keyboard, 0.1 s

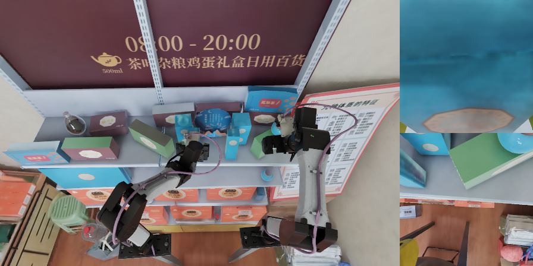R 288 699 415, -4 89 46, 100 0 9, 94. L -45 832 502, 8 49 87, 100 -1 -9, 89. Camera 1244, -2 83 56, 100 2 0

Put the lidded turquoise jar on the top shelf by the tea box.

R> d3 f8 s1 i1 L> a1 r2 s3 z6
